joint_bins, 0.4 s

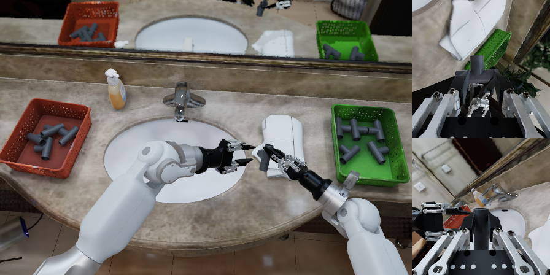R joints -43 57 7 67 64 -10 -49, 605 -145 151, 61 79 5, 63 -44 -63, 23. L joints 31 -72 3 -85 -145 11 -48, 589 -97 145, 45 -76 -47, 62 -11 78, 38. Camera 63 -14 1001, 55 5 -83, 8 -100 0

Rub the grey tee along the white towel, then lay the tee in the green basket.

109 111 130 195 94 116 233 38 103 116 153 169 159 171 146 53
